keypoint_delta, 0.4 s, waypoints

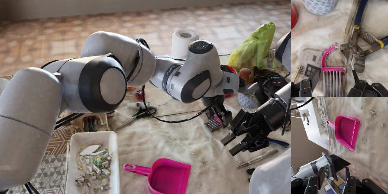R 228 726 679, -79 52 -31, 57 82 -9, 42. L 254 863 933, 29 94 16, 50 -1 -87, 66. Camera 887, 0 63 77, 100 0 0

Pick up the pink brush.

R500500500503504500497496500 L504508505503500497499500506
